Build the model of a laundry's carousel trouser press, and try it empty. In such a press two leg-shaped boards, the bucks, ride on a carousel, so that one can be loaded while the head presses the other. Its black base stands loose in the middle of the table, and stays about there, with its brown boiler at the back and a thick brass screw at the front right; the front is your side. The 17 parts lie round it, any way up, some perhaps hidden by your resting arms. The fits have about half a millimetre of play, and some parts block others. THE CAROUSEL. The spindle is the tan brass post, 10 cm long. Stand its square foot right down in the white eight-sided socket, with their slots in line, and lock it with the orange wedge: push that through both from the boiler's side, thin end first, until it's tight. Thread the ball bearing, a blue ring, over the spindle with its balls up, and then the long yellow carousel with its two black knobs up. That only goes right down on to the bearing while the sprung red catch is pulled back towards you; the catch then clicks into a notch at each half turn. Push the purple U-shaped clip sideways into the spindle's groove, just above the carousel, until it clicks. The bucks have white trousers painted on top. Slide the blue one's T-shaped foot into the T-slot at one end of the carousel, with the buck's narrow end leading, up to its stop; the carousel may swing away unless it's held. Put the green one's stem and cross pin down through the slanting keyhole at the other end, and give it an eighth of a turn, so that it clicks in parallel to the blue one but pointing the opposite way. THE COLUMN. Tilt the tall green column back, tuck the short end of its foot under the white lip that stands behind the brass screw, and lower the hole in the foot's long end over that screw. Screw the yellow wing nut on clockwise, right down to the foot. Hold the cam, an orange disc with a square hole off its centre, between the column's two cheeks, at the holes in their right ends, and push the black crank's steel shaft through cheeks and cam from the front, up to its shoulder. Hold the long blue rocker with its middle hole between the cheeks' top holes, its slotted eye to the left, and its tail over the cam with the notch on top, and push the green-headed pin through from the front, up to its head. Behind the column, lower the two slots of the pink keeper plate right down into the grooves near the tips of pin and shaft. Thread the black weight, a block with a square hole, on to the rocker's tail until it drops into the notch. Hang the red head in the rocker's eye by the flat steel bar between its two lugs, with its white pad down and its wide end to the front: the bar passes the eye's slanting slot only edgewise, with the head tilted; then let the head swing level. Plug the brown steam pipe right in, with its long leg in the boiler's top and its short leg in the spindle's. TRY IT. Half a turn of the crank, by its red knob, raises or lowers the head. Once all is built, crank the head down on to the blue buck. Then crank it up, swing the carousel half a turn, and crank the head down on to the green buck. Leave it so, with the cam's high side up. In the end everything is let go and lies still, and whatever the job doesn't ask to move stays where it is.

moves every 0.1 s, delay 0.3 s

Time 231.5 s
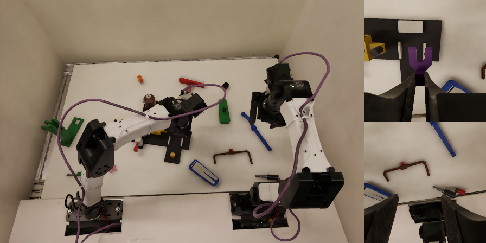C560 R567683354506594533599499484063 L492708357499590544600502497012

L449485506507452498490
L450485507507453499490
L456489510508458498490
L462491513508463498490
L470495514508471498490
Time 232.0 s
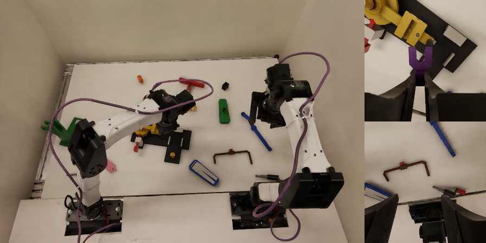C560 R567683354506594533599499484063 L476704357476589538587502550012

L476499514508478498490
L481504509506486500490
L483508504504491501490
L488504505504495501490
L492499508505496500490
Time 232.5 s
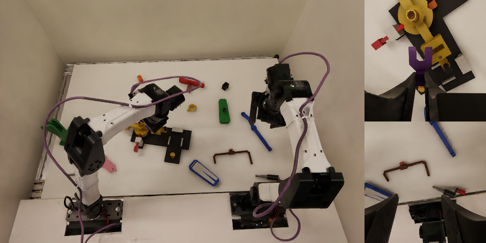C560 R567683354506594533599499484063 L466705359465589530566501575012

L495495511506496499490
L496494511507496498490
L496494511506497498490
L495494511506497499490
L495495509505497499490
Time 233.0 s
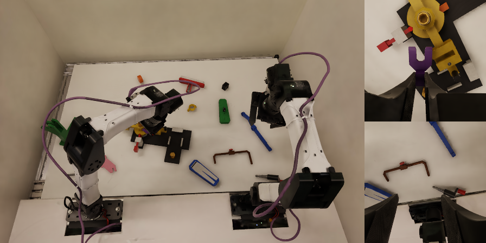C560 R567683354506594533599499484063 L464708358462588528565504576012

L497497506504498500490
L499499503
hold
hold
hold
